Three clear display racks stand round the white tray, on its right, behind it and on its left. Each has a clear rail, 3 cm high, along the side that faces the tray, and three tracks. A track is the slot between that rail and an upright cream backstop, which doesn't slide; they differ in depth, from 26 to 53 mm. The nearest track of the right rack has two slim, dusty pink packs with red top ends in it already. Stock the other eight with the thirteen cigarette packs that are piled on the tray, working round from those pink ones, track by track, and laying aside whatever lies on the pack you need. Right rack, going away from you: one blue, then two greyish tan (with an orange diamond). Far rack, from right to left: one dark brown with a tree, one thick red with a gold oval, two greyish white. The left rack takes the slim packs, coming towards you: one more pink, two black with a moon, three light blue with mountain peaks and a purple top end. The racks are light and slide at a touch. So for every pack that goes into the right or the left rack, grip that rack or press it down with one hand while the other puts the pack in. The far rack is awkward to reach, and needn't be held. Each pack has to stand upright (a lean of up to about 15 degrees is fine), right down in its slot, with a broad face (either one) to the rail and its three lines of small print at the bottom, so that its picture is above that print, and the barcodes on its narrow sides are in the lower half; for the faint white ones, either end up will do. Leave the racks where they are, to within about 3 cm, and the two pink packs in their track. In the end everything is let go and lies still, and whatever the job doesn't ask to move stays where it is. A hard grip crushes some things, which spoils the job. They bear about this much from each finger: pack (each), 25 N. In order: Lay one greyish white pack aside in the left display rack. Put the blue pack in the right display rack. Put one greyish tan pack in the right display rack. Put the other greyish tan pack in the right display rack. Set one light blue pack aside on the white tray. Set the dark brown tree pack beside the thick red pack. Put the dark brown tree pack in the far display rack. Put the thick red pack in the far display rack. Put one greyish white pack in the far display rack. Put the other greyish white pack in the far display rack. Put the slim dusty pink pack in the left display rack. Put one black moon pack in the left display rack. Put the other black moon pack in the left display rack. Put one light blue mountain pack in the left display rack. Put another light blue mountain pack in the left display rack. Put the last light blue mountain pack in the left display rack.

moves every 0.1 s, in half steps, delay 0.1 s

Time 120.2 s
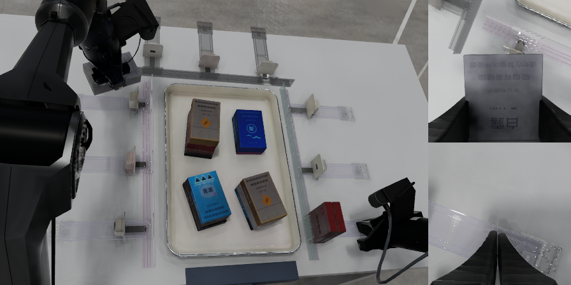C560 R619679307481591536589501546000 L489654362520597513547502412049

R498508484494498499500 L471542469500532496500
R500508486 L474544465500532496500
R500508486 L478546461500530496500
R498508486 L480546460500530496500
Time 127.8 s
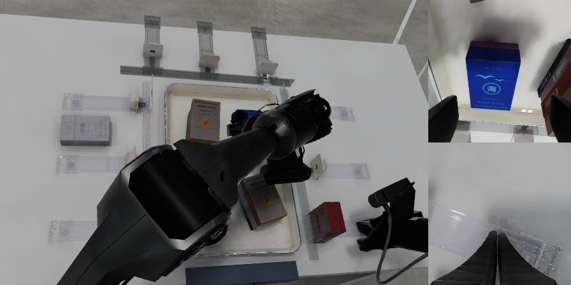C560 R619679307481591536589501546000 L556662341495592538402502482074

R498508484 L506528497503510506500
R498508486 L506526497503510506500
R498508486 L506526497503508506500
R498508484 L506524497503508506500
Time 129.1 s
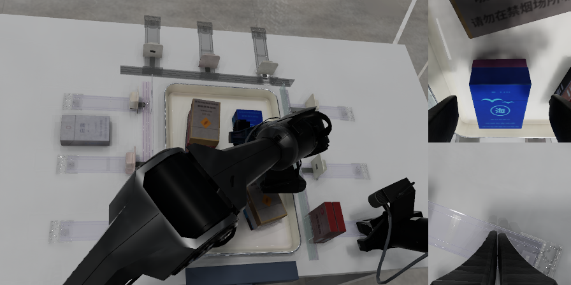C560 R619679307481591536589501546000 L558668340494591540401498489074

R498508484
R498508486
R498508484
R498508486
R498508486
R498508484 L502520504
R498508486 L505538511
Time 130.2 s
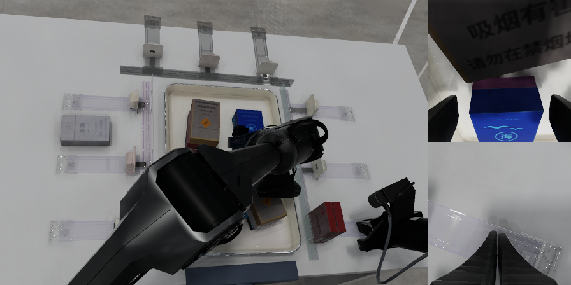C560 R619679307481591536589501546000 L560675341494591540400497492074

R498508484 L497498508502496496495
R498508486 L495496508502496496495
R498508484 L495498508502496498493
R498508484 L495496508500496498493
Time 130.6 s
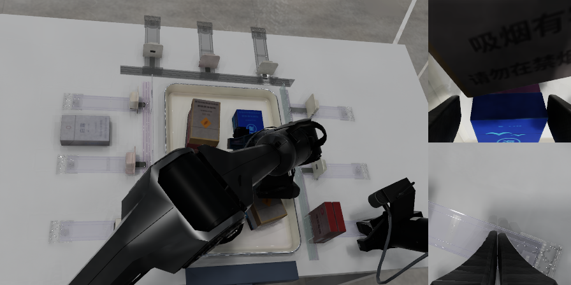C560 R619679307481591536589501546000 L560676341494591541400497492069

R498508486 L497494506500496498493
R498508486 L498494504500498498493
R498508486 L500496502500498498493
R498508486 L500496502500498500493
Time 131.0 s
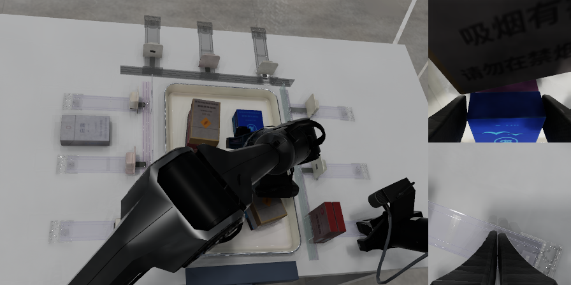C560 R619679307481591536589501546000 L559677341494591541400497491058

R498508484 L502496500500498500493
R498508484 L502496500500500500493
R498508484494500501500 L502496500500500498495
R498508486 L502498500500500500495
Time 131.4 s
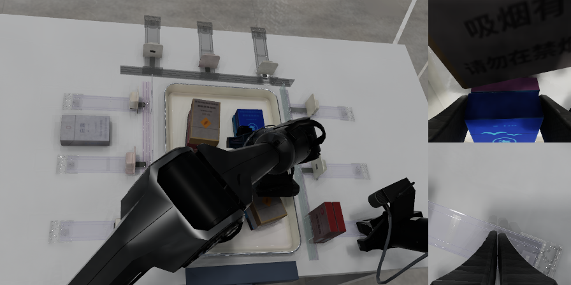C560 R619679307481591536589501546000 L559676342494591541400498491055

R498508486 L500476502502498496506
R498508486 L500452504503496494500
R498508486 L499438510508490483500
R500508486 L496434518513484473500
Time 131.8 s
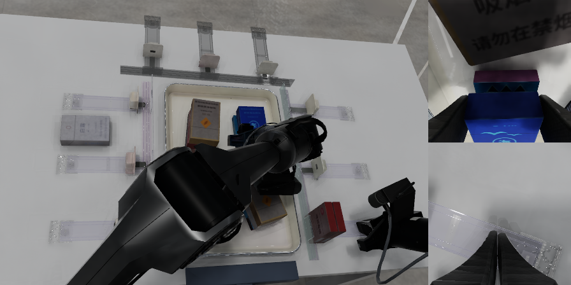C560 R619679307481591536589501546000 L560673342496591542401500490055

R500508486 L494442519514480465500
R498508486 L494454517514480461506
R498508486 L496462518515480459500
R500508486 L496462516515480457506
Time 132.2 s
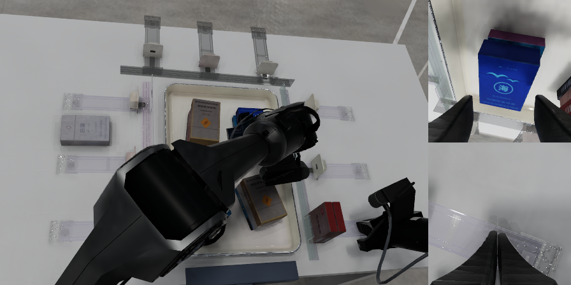C560 R619679307481591536589501546000 L560663345507587549404519479049

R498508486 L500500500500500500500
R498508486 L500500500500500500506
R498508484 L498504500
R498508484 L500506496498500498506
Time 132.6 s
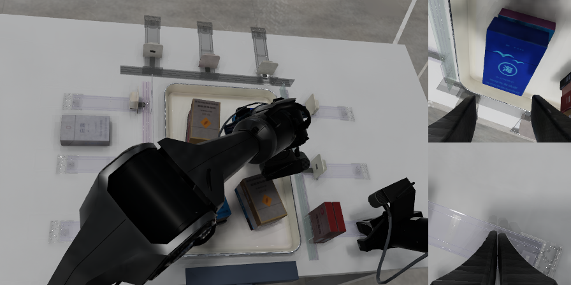C560 R619679307481591536589501546000 L559660348511585552407527475044

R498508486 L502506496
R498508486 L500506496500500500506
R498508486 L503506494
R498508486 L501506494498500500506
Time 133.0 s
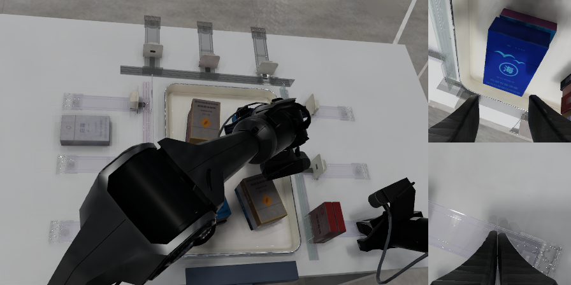C560 R619679307481591536589501546000 L559660348511585552408528474039

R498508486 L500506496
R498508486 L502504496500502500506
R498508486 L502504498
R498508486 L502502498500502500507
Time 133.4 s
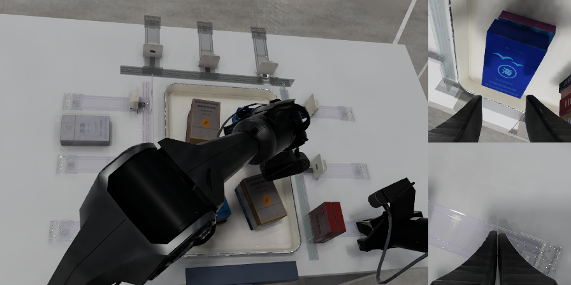C560 R619679307481591536589501546000 L559661347511585552408528474034

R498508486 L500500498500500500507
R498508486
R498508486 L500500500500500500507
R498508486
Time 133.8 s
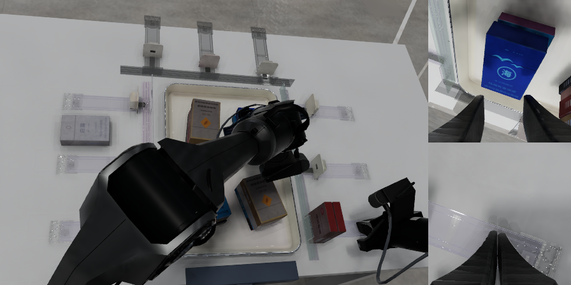C560 R619679307481591536589501546000 L559661347511585552408528474030

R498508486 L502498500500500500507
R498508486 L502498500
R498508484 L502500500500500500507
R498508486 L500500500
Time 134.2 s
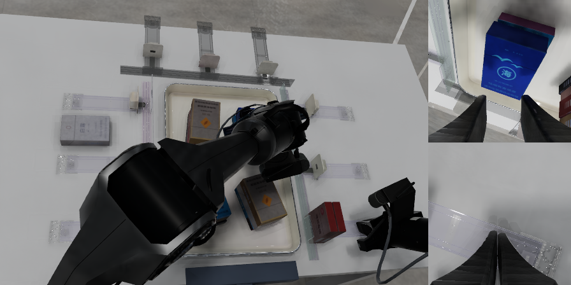C560 R619679307481591536589501546000 L559661347511585552408528474027

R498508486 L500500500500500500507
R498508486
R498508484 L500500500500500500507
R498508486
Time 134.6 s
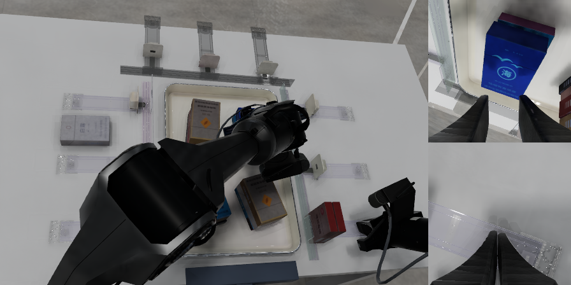C560 R619679307481591536589501546000 L559661347511585552408528474023

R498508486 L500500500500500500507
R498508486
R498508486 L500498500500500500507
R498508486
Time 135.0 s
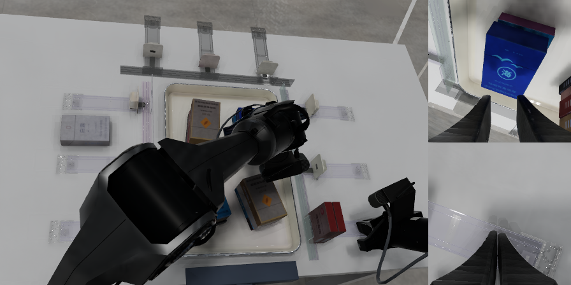C560 R619679307481591536589501546000 L559661347511585552408528474020

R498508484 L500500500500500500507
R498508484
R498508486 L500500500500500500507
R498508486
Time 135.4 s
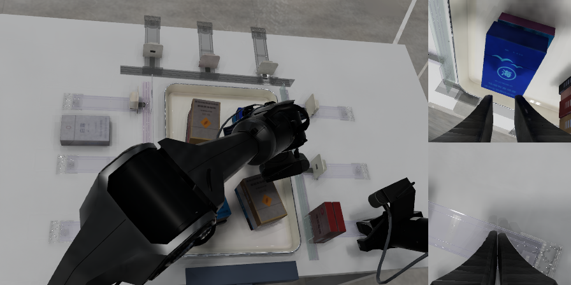C560 R619679307481591536589501546000 L559661347511585552408528474016

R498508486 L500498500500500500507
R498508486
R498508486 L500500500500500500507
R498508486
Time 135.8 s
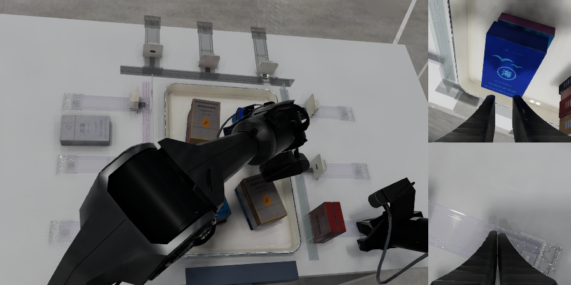C560 R619679307481591536589501546000 L559661347511585552408528474013

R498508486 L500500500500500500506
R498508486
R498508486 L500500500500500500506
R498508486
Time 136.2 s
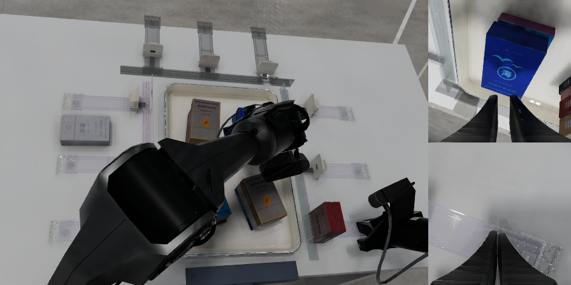C560 R619679307481591536589501546000 L559661347511585552408528474008

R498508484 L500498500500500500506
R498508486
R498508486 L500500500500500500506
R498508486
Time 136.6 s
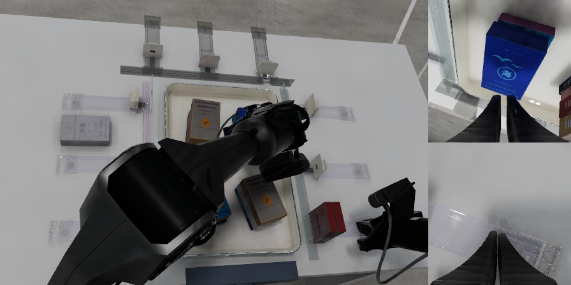C560 R619679307481591536589501546000 L559661347511585552408528474004

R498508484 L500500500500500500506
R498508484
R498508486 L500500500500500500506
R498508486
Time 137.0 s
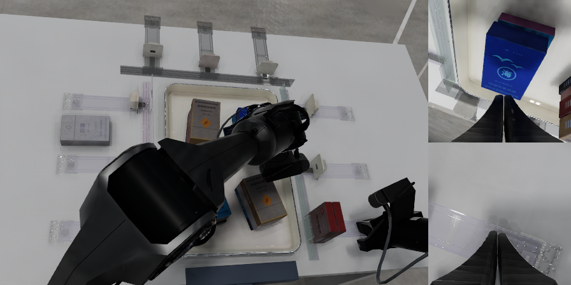C560 R619679307481591536589501546000 L559661347511585552408528474000

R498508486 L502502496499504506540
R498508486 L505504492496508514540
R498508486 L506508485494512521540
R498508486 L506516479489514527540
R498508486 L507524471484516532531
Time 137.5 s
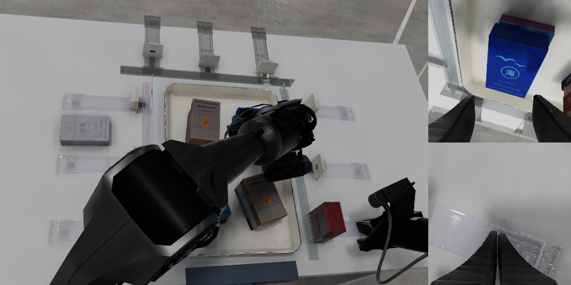C560 R619679307481591536589501546000 L560660346509586551405522479055

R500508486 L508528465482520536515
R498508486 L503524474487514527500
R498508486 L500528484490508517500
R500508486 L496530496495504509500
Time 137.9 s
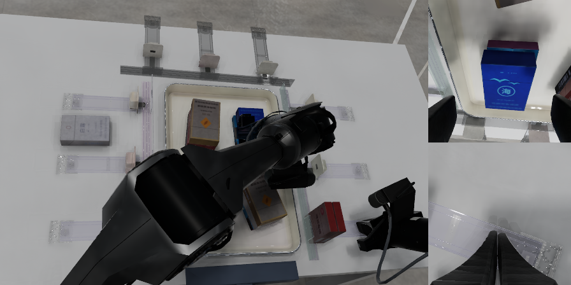C560 R619679307481591536589501546000 L561662341499590544401505487078

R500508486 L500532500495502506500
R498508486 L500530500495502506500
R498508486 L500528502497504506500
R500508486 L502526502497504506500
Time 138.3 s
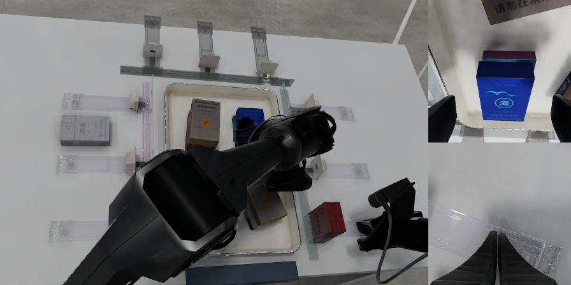C560 R619679307481591536589501546000 L561666341496591542401501488078

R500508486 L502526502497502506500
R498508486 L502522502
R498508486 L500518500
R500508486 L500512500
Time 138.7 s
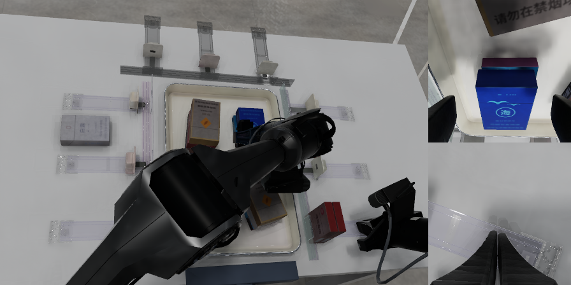C560 R619679307481591536589501546000 L561669341495591541401500489078

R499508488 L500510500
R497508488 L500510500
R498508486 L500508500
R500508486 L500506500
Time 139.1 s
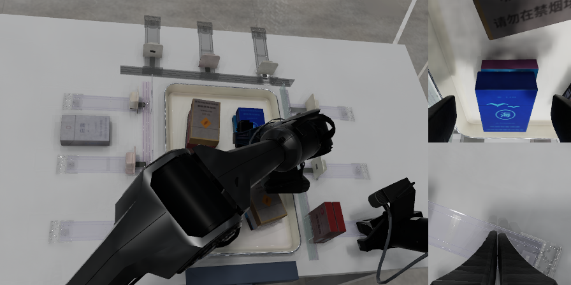C560 R619679307481591536589501546000 L561669341495591541401499489078

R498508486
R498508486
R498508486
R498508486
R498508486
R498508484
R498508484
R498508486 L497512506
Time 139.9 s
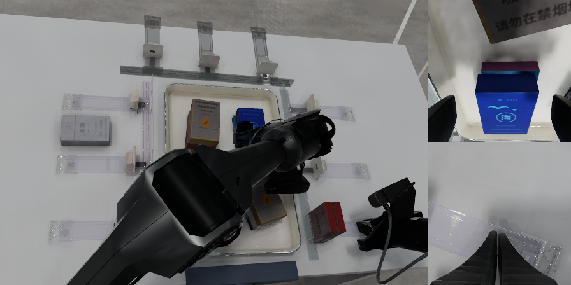C560 R619679307481591536589501545000 L561670341495591541401499489078

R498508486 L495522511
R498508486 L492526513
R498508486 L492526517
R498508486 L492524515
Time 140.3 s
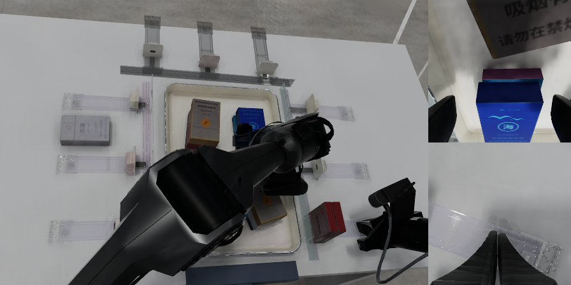C560 R619679307481591536589501545000 L561673341495591540401499490078

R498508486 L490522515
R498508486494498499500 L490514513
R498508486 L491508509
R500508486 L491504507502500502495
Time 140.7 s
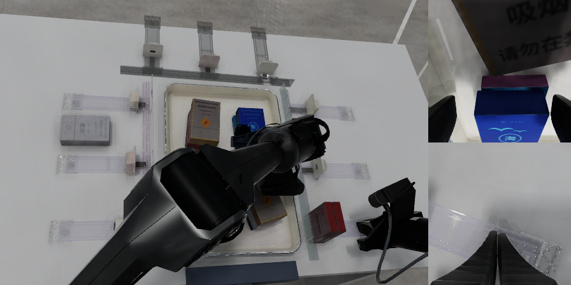C560 R619679307481591536589501545000 L561675342495591540400499491078

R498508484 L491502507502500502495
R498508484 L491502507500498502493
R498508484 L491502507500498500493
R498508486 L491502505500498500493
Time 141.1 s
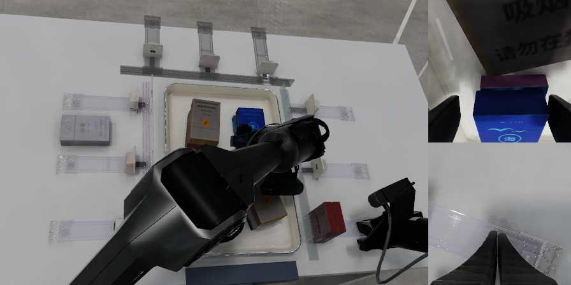C560 R619679307481591536589501545000 L561676342495591541400498491070

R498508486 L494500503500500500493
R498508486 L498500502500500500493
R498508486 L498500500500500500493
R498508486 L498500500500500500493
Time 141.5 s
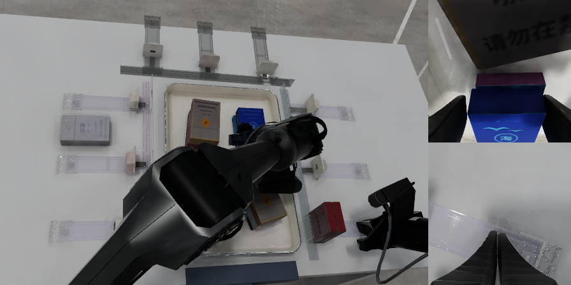C560 R619679307481591536589501545000 L560676343494591541401498490059

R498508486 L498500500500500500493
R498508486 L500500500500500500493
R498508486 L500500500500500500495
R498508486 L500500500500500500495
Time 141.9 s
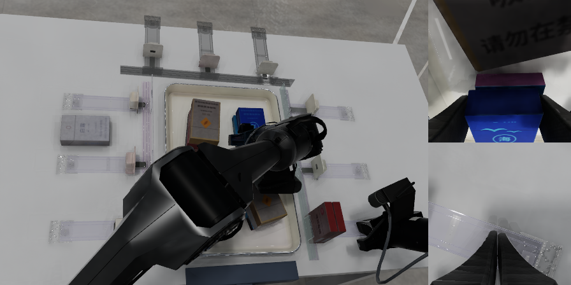C560 R619679307481591536589501545000 L560676343494591541401498490055

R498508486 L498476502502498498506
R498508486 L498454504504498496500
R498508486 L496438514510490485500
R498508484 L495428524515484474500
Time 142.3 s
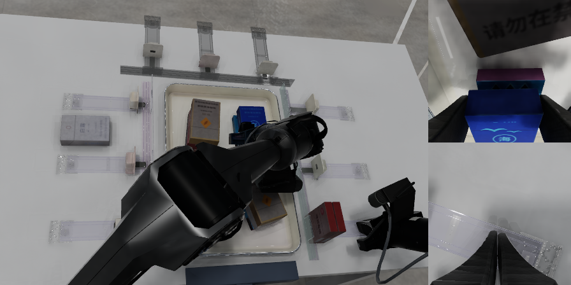C560 R619679307481591536589501545000 L560673343496591542401500490055

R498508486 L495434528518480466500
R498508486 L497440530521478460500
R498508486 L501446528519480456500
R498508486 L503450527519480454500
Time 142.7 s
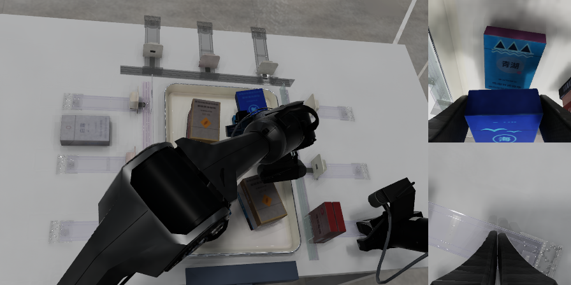C560 R619679307481591536589501545000 L559665348505587549404517480055

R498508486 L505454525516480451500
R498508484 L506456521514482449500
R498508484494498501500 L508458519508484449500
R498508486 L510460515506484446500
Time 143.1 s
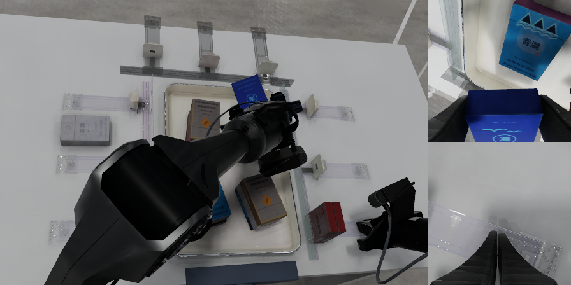C560 R619679307481591536589501545000 L559660351520580557414542472055

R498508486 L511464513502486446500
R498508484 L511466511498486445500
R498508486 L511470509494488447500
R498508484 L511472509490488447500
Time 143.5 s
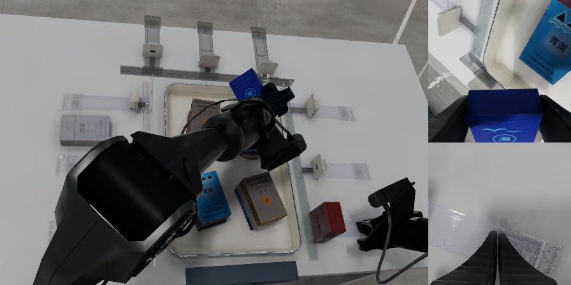C560 R619679307481591536589501545000 L560657354535572559430562465055

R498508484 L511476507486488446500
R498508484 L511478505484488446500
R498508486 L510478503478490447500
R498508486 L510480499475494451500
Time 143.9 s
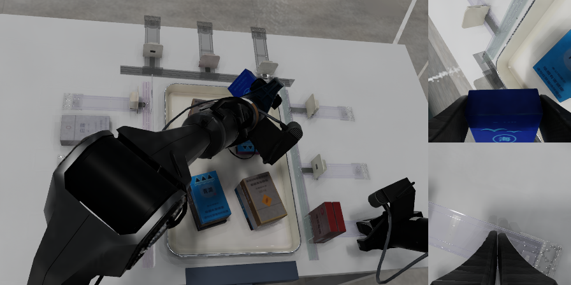C560 R619679307481591536589501545000 L561655355549565558452576455055

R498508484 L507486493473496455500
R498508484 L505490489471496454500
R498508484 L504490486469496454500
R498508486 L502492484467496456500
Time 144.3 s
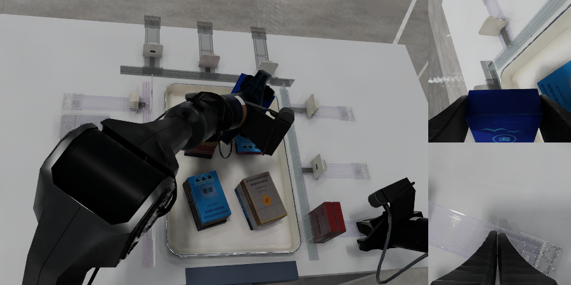C560 R619679307481591536589501545000 L562653354562560551472577443055

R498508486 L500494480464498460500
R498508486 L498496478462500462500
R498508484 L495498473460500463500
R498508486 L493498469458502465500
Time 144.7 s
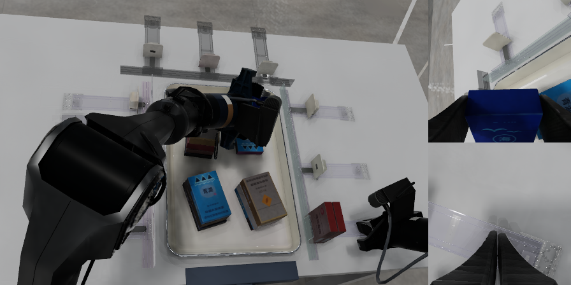C560 R619679307481591536589501545000 L561652351573554542490569429055

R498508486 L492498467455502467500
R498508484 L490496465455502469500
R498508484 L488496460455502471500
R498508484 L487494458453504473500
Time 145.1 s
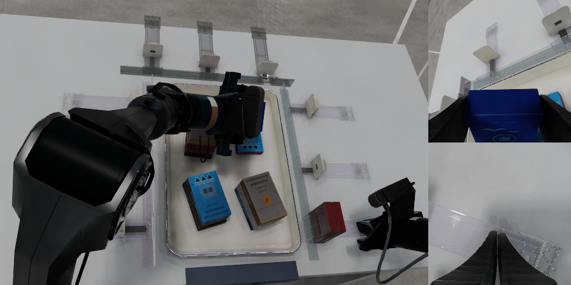C560 R619679307481591536589501545000 L558651346582549530500552415055

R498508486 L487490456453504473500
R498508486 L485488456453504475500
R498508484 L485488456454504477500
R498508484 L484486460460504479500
